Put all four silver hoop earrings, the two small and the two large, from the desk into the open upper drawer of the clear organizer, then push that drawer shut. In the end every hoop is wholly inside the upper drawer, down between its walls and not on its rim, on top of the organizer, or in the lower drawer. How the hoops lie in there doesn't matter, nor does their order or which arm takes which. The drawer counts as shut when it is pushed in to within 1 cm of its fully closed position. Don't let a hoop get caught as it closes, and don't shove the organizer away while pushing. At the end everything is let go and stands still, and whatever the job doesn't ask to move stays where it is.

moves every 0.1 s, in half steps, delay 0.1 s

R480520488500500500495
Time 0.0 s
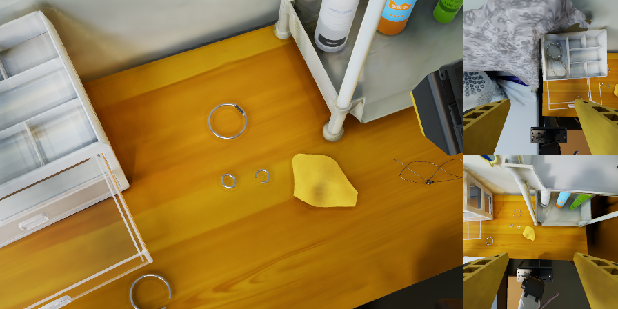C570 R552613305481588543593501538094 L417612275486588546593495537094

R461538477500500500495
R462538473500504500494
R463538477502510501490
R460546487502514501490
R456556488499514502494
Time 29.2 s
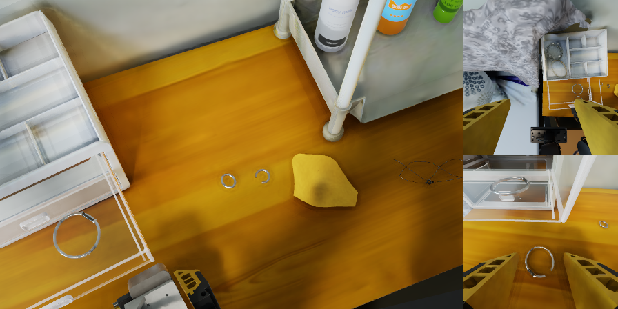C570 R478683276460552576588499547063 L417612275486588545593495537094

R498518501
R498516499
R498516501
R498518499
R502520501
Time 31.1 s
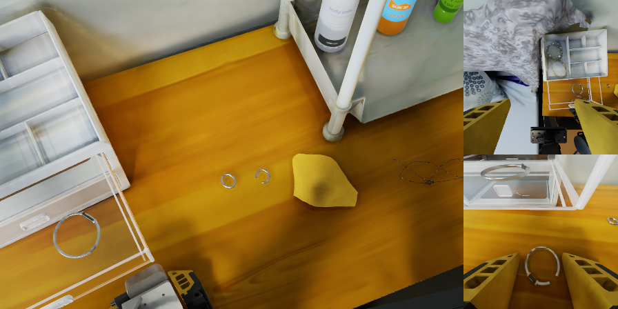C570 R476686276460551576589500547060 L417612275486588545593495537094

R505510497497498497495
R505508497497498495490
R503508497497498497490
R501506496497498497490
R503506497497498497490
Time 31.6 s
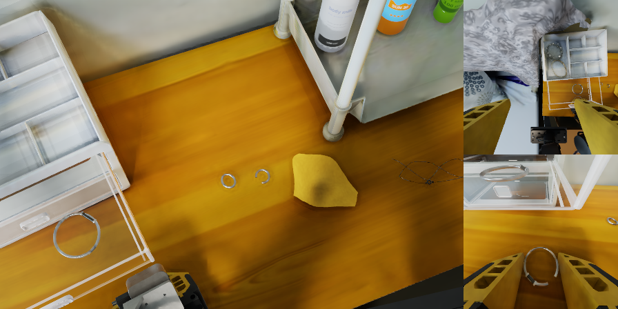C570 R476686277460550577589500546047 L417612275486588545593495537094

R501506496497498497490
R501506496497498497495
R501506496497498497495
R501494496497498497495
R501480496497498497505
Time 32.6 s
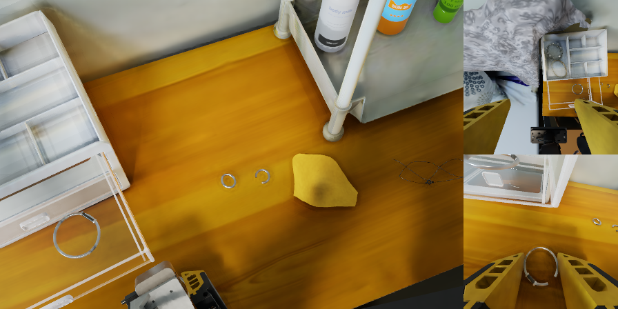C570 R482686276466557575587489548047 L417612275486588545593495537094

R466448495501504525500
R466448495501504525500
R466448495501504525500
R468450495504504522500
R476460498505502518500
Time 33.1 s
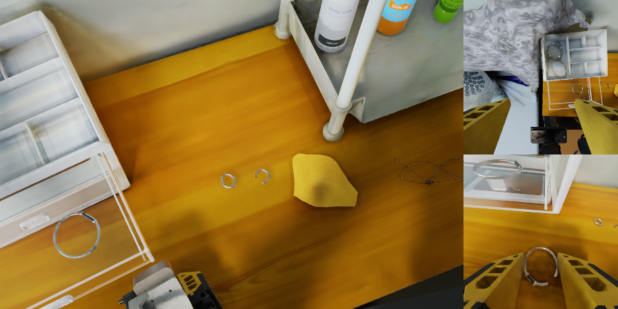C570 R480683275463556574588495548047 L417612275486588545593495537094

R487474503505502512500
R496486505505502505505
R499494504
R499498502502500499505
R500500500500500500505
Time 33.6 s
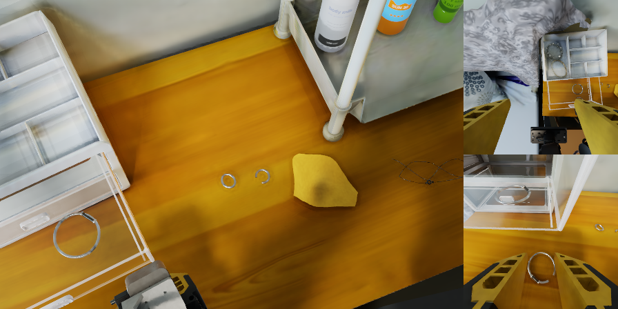C570 R478679276461552576588498547037 L417612275486588545593495537094

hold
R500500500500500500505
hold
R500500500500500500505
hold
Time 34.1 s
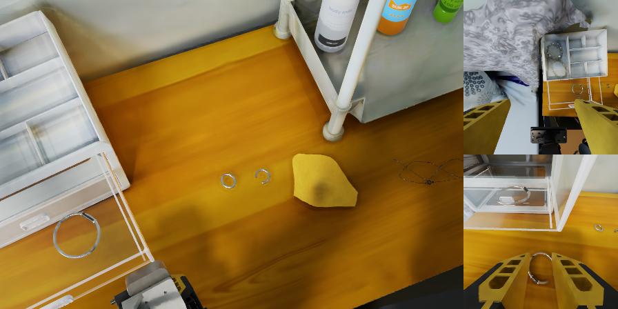C570 R478679276461552576588498547029 L417612275486588545593495537094

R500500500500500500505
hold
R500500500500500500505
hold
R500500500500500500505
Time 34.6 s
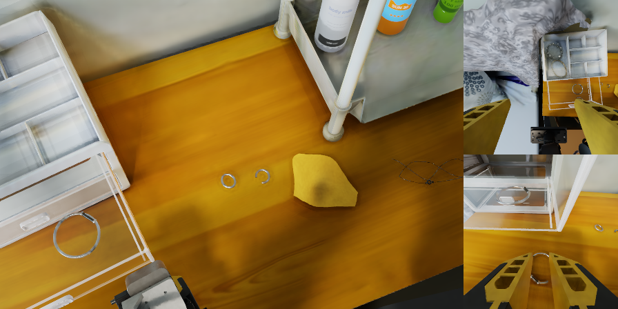C570 R478679276461552576588498547021 L417612275486588545593495537094

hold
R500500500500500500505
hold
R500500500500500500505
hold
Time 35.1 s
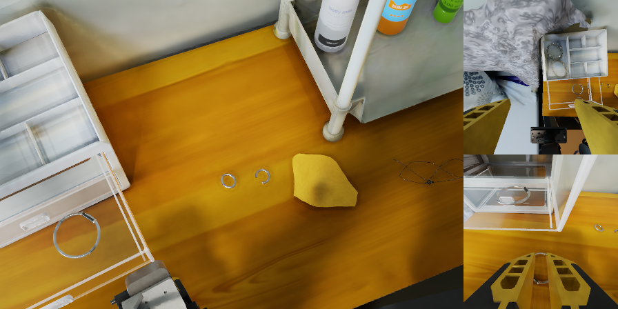C570 R478679276461552576588498547014 L417612275486588545593495537094

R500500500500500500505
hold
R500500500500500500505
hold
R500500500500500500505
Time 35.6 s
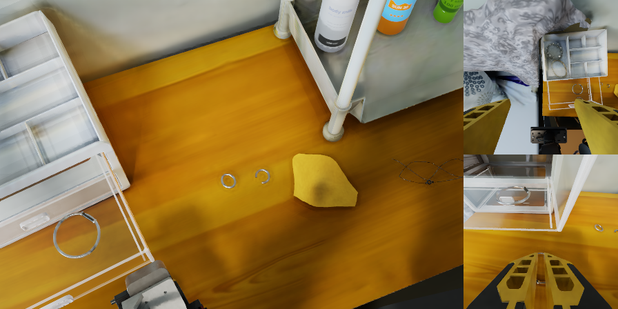C570 R478679276461552576588498547007 L417612275486588545593495537094

hold
R500500500500500500505
hold
R500500500500500500505
hold
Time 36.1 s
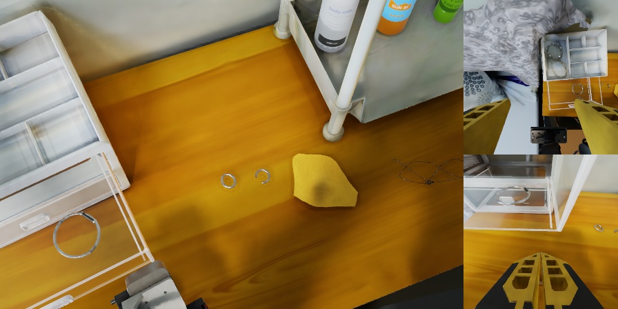C570 R478679276461552576588498547000 L417612275486588545593495537094

hold
R500504500498502499540
R501506498496502499540
R502510499495506496540
R505516497493508496531
R503522497488510497520
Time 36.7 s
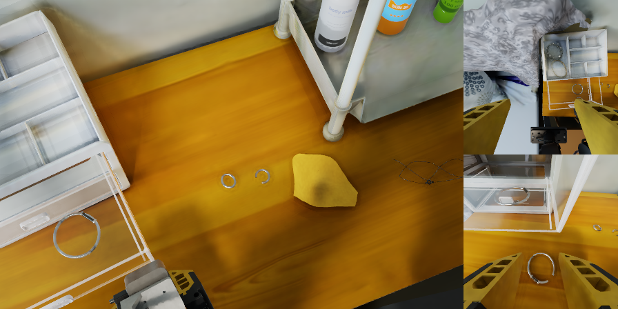C570 R478678276463553576589498545065 L417612275486588545593495537094

R505532495487510494506
R505542495489508495500
R505548497493506496500
R506550500495502495500
R506548500495502495500
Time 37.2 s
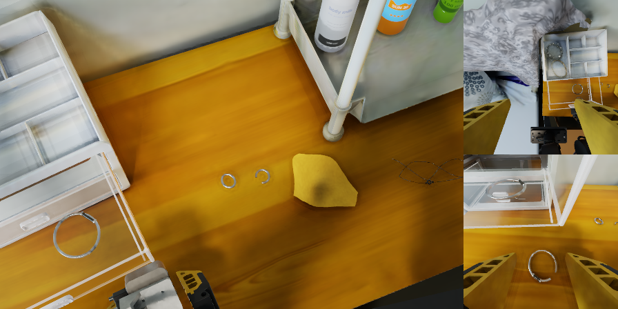C570 R477682275466555576591500541070 L417612275486588545593495537094

R512540501496500493495
R516538502498500491495
R518532503498500491490
R522534504499500489490
R528532505499500489494
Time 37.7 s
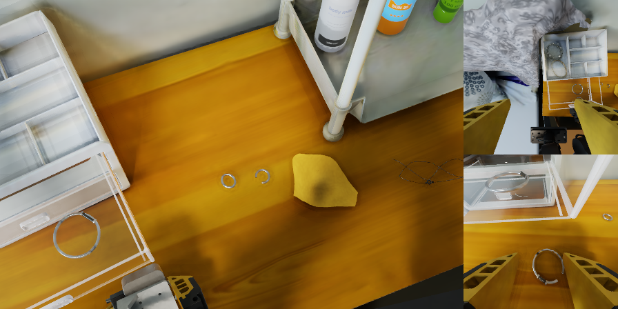C570 R476683275464555575591503541058 L417612275486588545593495537094

R533532509499500487500
R544532512499500487500
R550530514499500487500
R557524518499500489500
R559516520498500491500
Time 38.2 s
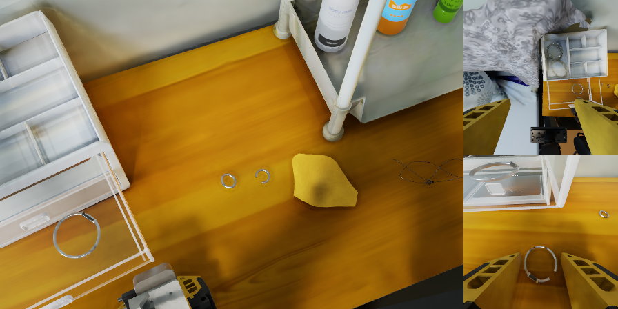C570 R481686275465556575591501541057 L417612275486588545593495537094

R564512524498500493500
R567514527498500491500
R569516527499500489500
R567518527499498489500
R566518524499498489500
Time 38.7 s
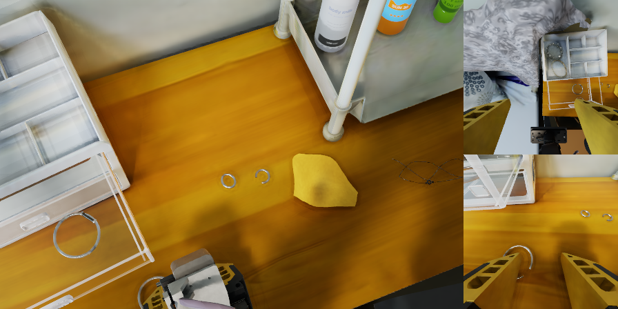C570 R490685279464555575591503541057 L417612275486588545593495537094

R566518524499498487500
R563518521499498487500
R559518520499500487500
R554518517497498489500
R546518515497498489500
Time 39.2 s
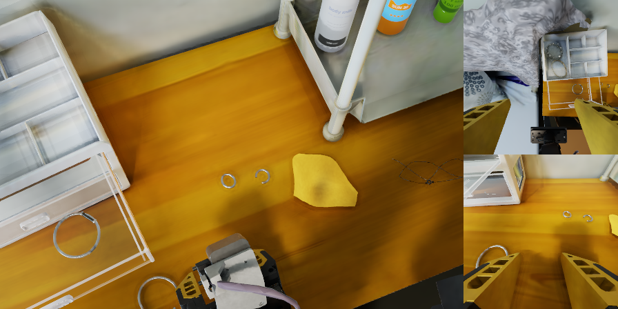C570 R498685283465555575591502541057 L417612275486588545593495537094

R541520511497498489500
R535520509499498489500
R528512505499500489510
R522504504499500489510
R518500503483500485505
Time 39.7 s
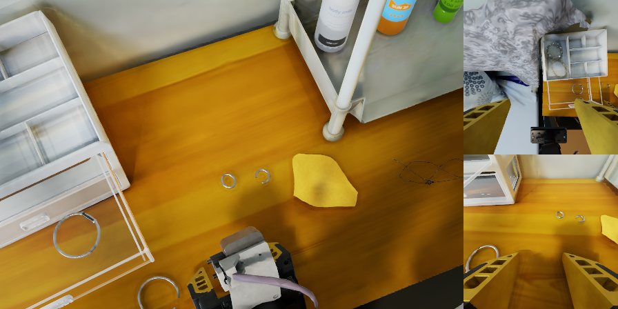C570 R502685284466556575591500541066 L417612275486588545593495537094

R510498501468500481500
R499494498457500484500
R491498489450498486500
R494504486446498483500
R492506483445496483500
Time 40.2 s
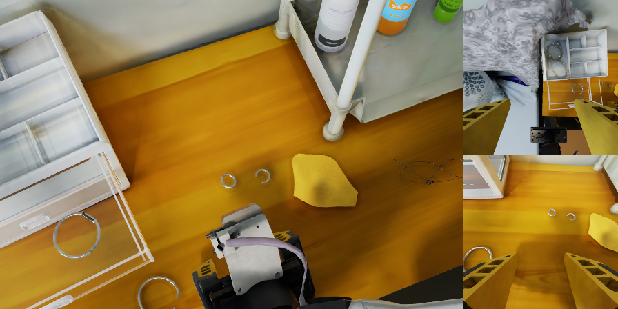C570 R505681285478575562592496538066 L417612275486588545593495537094

R491508481445496483500
R491508479442494484500
R493514479443494482500
R496522478443494482500
R498524477441494482500
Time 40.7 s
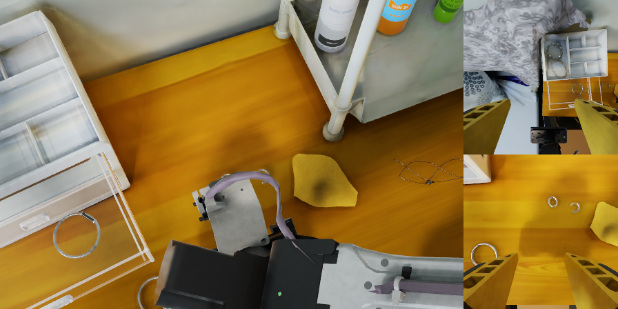C570 R504680285489593536593497536066 L417612275486588545593495537094

R498522477441494482500
R496520478442496484500
R494518478442496484500
R496516478457496490500
R493514479471496498500
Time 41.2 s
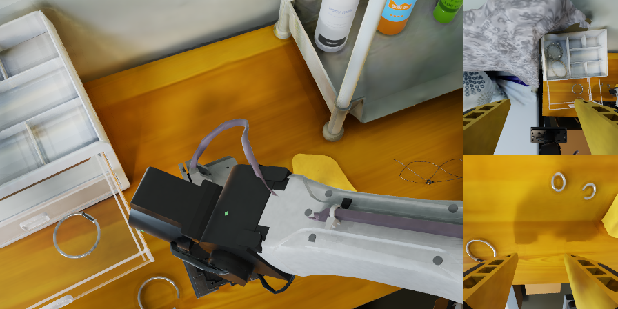C570 R504681284501600506593497536066 L417612275486588545593495537094

R496512482481496501500
R501510488486498498500
R503510490488498499500
R505510491488500497500
R504510493490500497500
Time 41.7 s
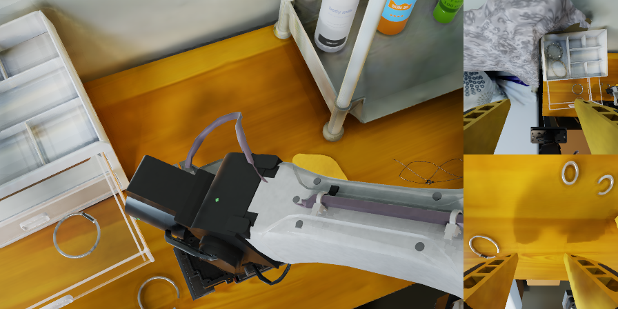C570 R503682282500600501593500538066 L417612275486588545593495537094

R502506494
hold
hold
hold
hold
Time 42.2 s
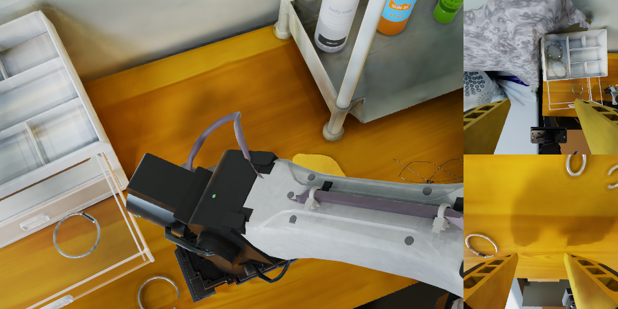C570 R503682281500600498593501538066 L417612275486588545593495537094

hold
R493498494517498507500
R485498488532498513500
R488496484543498516500
R498496483548502515500
R503498490550506516500
R504498495552508516500
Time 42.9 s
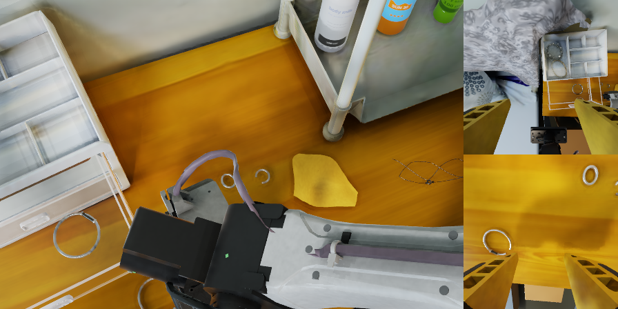C570 R498682278488597519590503544066 L417612275486588545593495537094

R504498501554508517500
R503494505555508519500
R504494507555508519500
R502490507556508522500
R500490508556508522500
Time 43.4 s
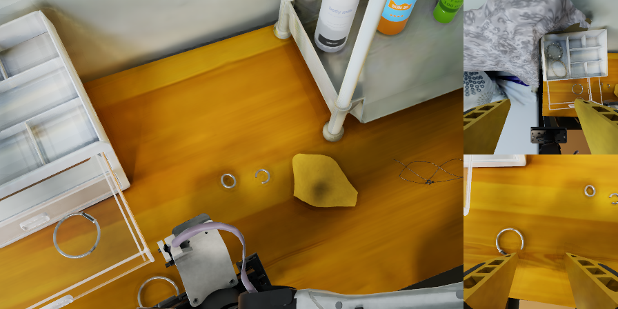C570 R493682275474585546589502546066 L417612275486588545593495537094

R499492510557508520500
R490498508552508516500
R484498506544508512500
R490496506533508509500
R480490505522508510500
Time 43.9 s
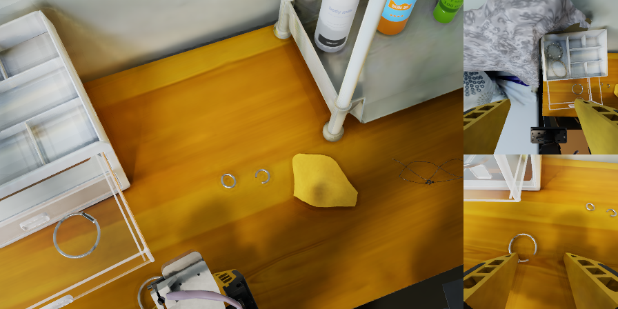C570 R489684274468568566588496546066 L417612275486588545593495537094

R466482503513506512500
R465486501509504511500
R473490501508502508500
R479492501507502506500
R481492501507502506500
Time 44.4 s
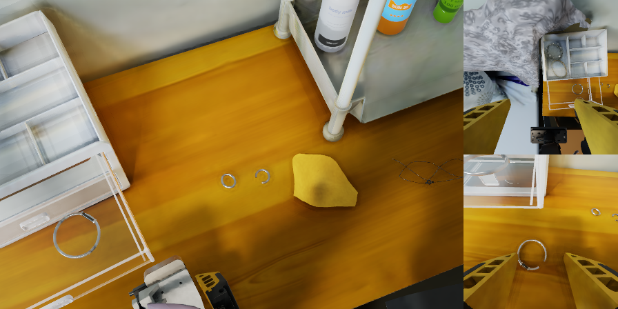C570 R483684274467565569589497545066 L417612275486588545593495537094

R480492499507502506500
R482494499507502504500
R484492500507502504500
R491490502507502506500
R497490503507502504500
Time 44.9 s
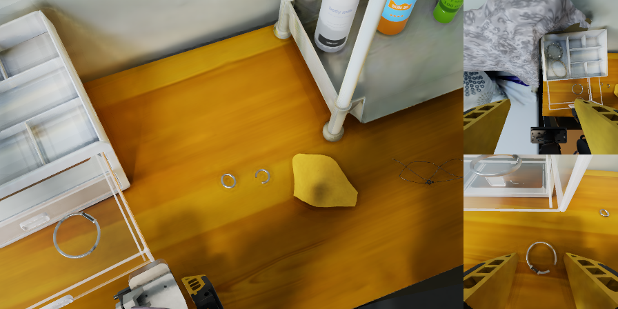C570 R480684273467565569589498545066 L417612275486588545593495537094

R499492502507500504500
R499492502507500504500
R499492502507500504500
R501492502507502504500
R503494503506502502500
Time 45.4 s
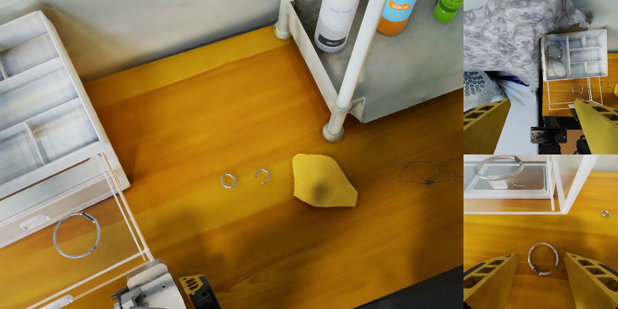C570 R479683274466563570590499545066 L417612275486588545593495537094

R503496503
hold
hold
R502502499
R502502499
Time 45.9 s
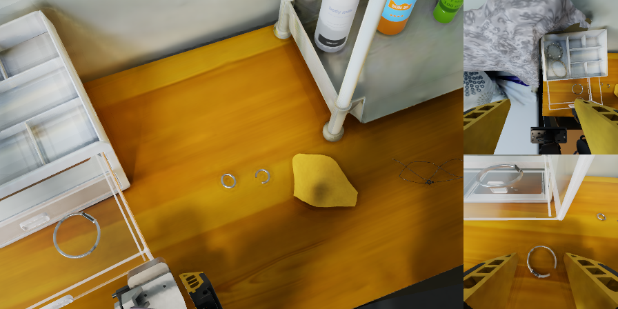C570 R479683275467562571590498544066 L417612275486588545593495537094

R502502499
R502502499
R502502499
R502502499
hold
R504510501500498500495
R504516501500500500495
R506518502
R508522502
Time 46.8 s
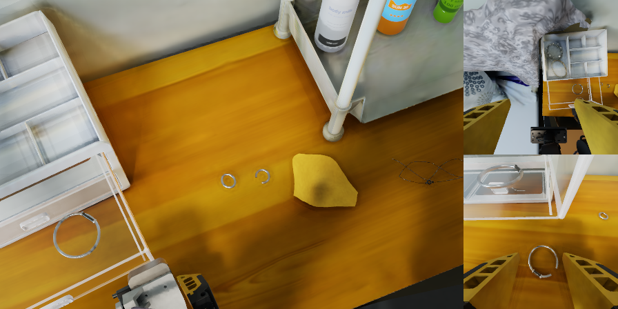C570 R479684274466562571590499544062 L417612275486588545593495537094

R508522502
R508520502
R508520502
R506520502
R508518502
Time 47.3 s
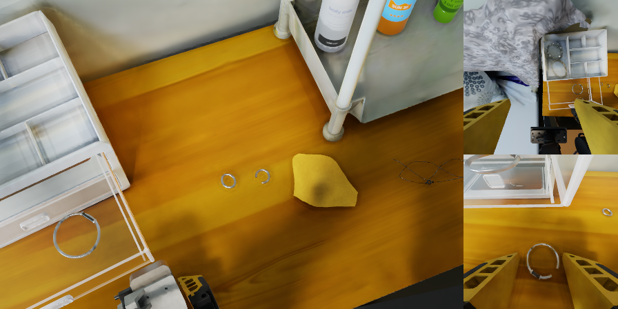C570 R479686274466561571590499544062 L417612275486588545593495537094

R508514502
R510512503
R510512503
R510512503
R510512503
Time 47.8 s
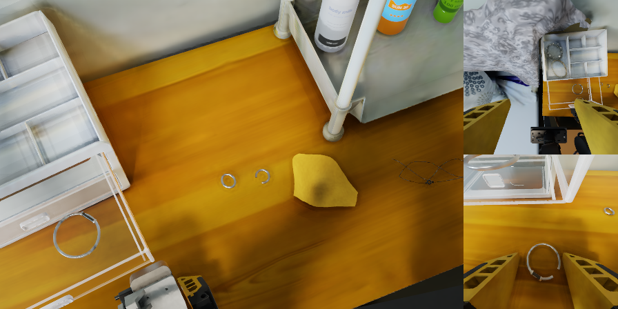C570 R479686275466561572590500543062 L417612275486588545593495537094

R508512502
R508512500
R506512500497498495500
R506512500497498495500
R505510497497498495500
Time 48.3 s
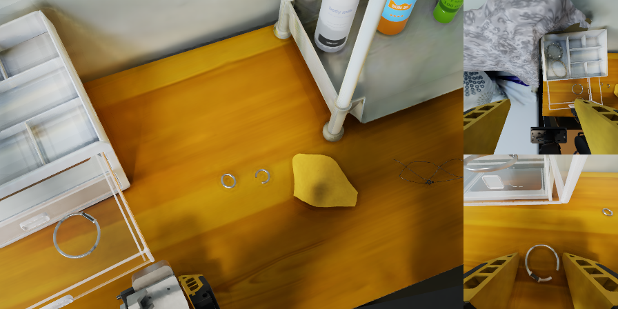C570 R479686275465560572590500543062 L417612275486588545593495537094

R505510495495498495500
R505510495495498495500
R503508497
R503508497
R501508496
R502508494
R502508494
R501508496
R503508497
R503508497
R501508496
R502508494
R502508494497498497495
R502508494497498497495
R503508497497498497490
R503508497497498497490
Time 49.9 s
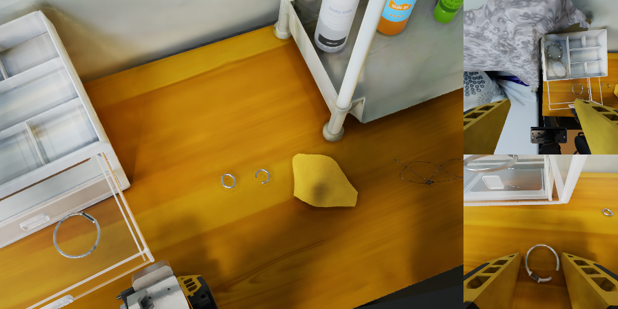C570 R479686275465560573590500543054 L417612275486588545593495537094

R503508497497498497490
R503508497497498497494
R501508496
R501508496
R502508494
R505508497497498497506
R511508499
R520508503
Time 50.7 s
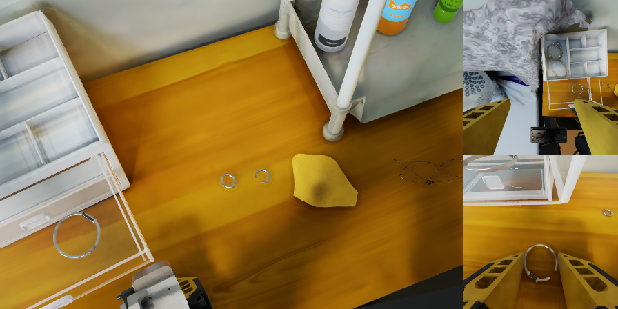C570 R479686275465559573590500543047 L417612275486588545593495537094

R528508505
R539508509495498496500
R546508513495498496500
R551508518495500496500
R554508521495500496500
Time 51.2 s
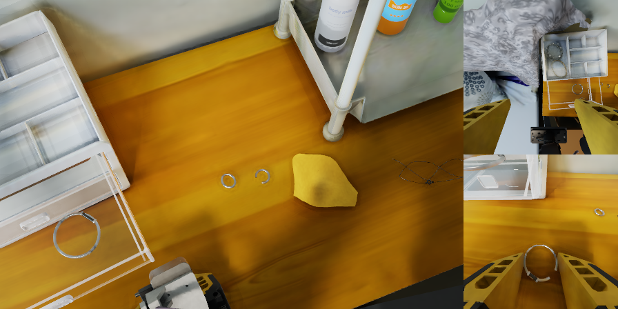C570 R485686276464559572589500545047 L417612275486588545593495537094

R556508524495502496500
R556508524495502496500
R552508521495502496500
R549508519495502496500
R538508514495502496500
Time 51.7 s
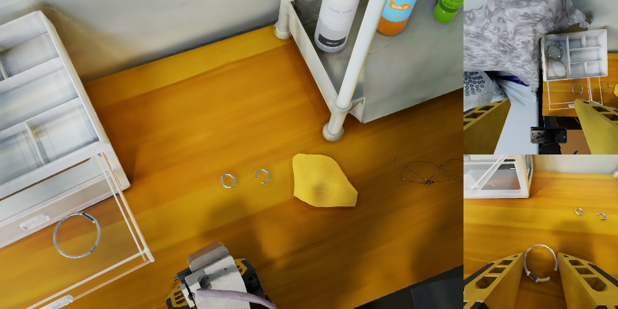C570 R495686280464559572589500545047 L417612275486588545593495537094

R534508513495502496500
R530508510
R530506510
R528506510
R528506512
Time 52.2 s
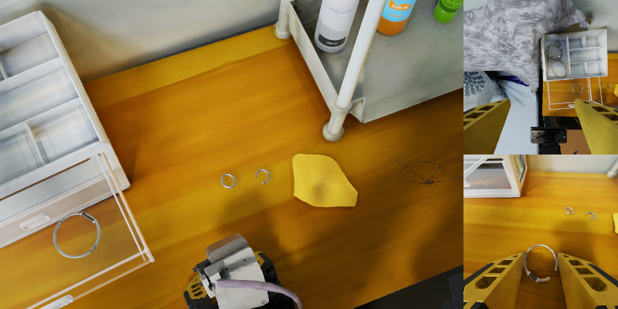C570 R499686282464559572589500545047 L417612275486588545593495537094

R528508512
R526508511
R523508508
R517506505
R515506504
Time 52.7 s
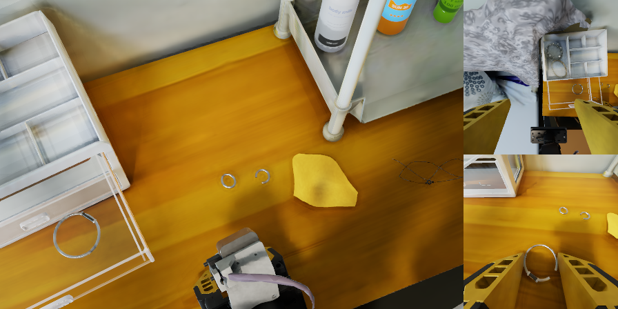C570 R501686283464559572589500545047 L417612275486588545593495537094

R515506504
R515506504
R515508504
R514508504
R515508504
R514506504
R515508504
R514506504
R515508504
R514508504
R508504502497502497519
R501502498497502497519
R497498497496502499511
R491496494494498498500
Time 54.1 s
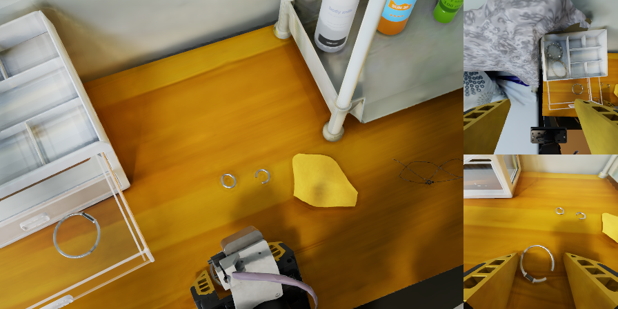C570 R502686284466559573590499543065 L417612275486588545593495537094

R491488494494498498500
R491482494494496500500
R489480493482500497500
R486478496469504492500
R480476497460508493500
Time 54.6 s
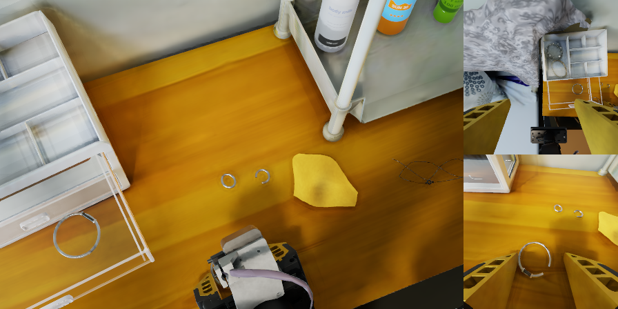C570 R504686283472567568590493543065 L417612275486588545593495537094

R476474496455510496500
R474472495457510499500
R470468496456510501500
R468468497458510501500
R461466500460510502500
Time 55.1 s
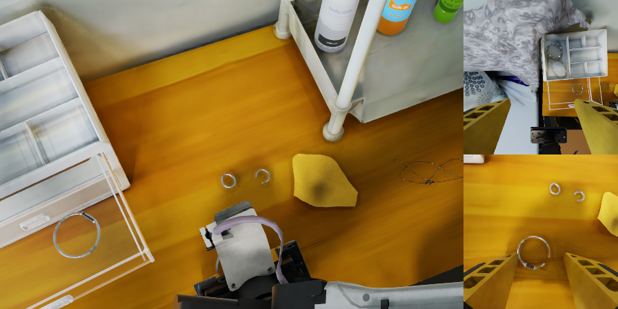C570 R507686281489589544592493537065 L417612275486588545593495537094

R457466505462508504500
R457466507464508505500
R458468511465508505500
R457468513465510505500
R458470516467510506500
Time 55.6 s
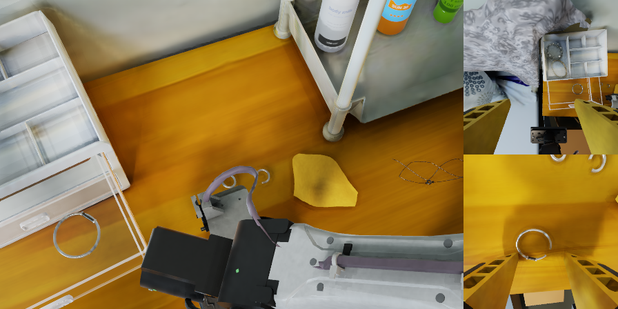C570 R507686278503599512595493531065 L417612275486588545593495537094

R458470518467508506500
R457470521483504510500
R456470525498502516500
R462470527508500515500
R466468532513500514500
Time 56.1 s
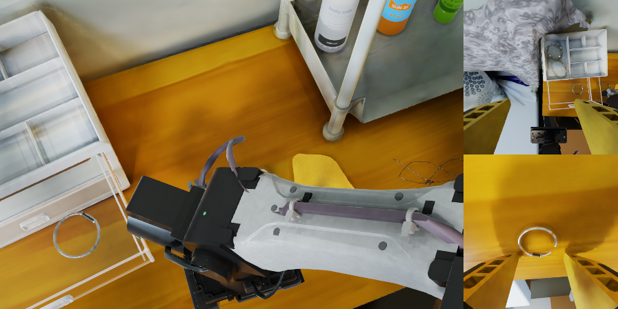C570 R506686276506599492596497528065 L417612275486588545593495537094

R468468535515500512500
R467468537517500513500
R475474532516502511500
R487482524513502506500
R493484517509500505500
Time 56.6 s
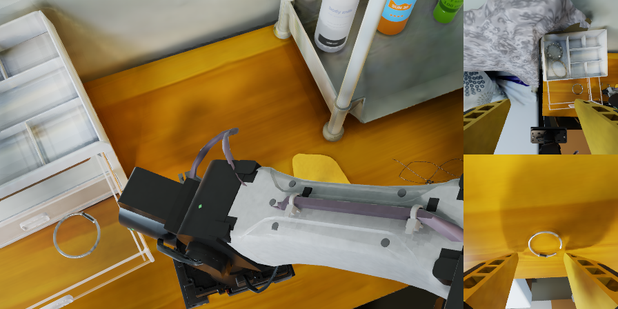C570 R503684279503600495596499528065 L417612275486588545593495537094

R493488511507500504500
R496494505
hold
hold
hold
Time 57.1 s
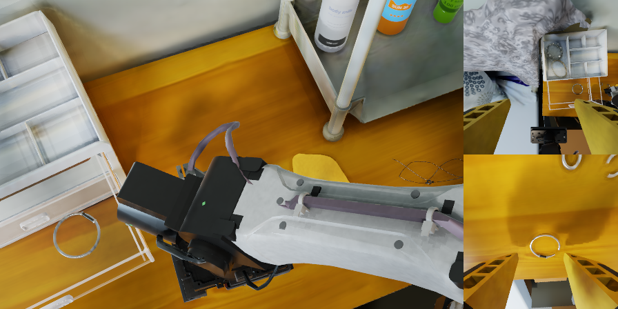C570 R502682280501600498596499528065 L417612275486588545593495537094

hold
R502506499498488499500
R506510500498474499500
R510516501498466499495
R513520499498462499495
R518526495497472497495
R523530492495482495500
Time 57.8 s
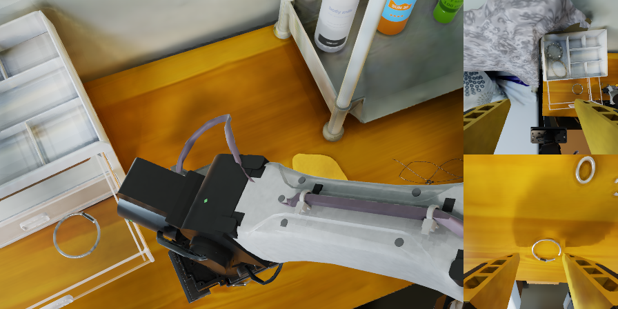C570 R501683282499600500590501544060 L417612275486588545593495537094

R521532491495490495500
R519532491495494495500
R520528489496498493500
R522526489494498492500
R522524489494500492500
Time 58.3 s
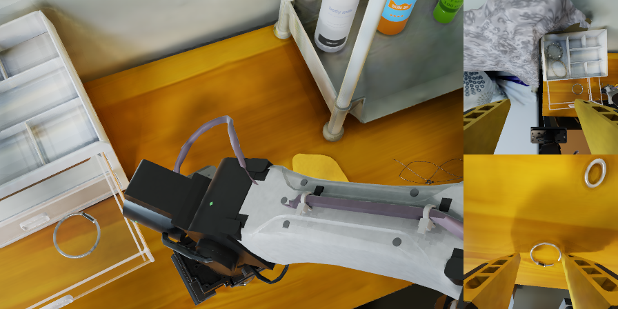C570 R501685282498600500588502547059 L417612275486588545593495537094

R522524489494500492500
R520524489494500492500
R520524489494500492500
R517520490496500493500
R510514492495500495500
R504506495
